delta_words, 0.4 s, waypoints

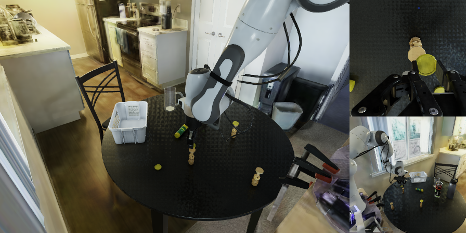R 78 592 678, -2 100 3, -26 2 -96, 31. Camera 722, 0 55 84, 100 -1 0

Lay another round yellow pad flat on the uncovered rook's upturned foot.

R right 6 down 11 away 8 tipnear 1 ccw 2 tipright 1 close 31
